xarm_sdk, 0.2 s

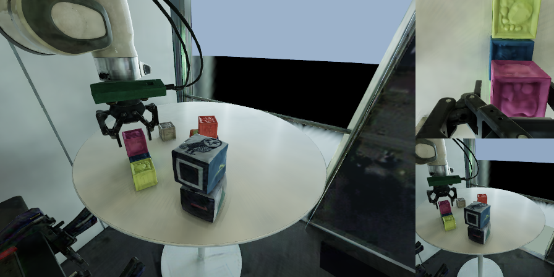R 448 28 85, 0 0 -100, -91 42 -1, 74. Camera 237 -361 324, 72 48 -49, 57 -82 3
arm.set_servo_cartesian([447.5, 28.2, 84.9, -179.7, -0.1, -115.1])
arm.set_gripper_position(719)

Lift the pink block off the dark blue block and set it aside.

arm.set_servo_cartesian([446.4, 29.5, 84.2, -179.9, 0.3, -115.3])
arm.set_gripper_position(723)
